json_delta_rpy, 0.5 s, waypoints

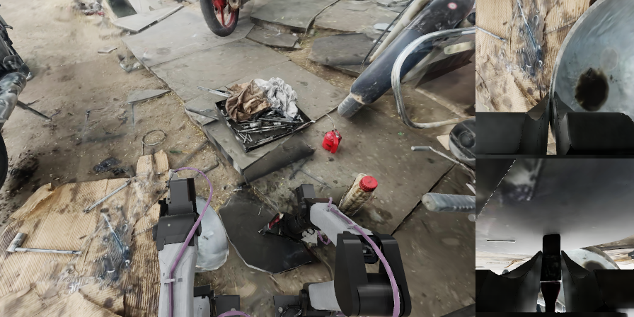R 239 -67 8, 8 40 -91, -97 23 2, 24. L 192 274 160, 44 55 -71, 23 -83 -51, 4. Camera -53 64 763, 64 -2 -77, -2 -100 1

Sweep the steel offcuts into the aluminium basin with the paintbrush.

{"right": {"position": {"x": 3.5, "y": 30.4, "z": -0.2}, "rotation": {"roll": -2.0, "pitch": 1.6, "yaw": -0.9}, "grip": 0.00}, "left": {"position": {"x": 0.0, "y": 0.0, "z": -0.1}, "rotation": {"roll": -0.1, "pitch": 0.1, "yaw": -0.1}, "grip": 0.00}}
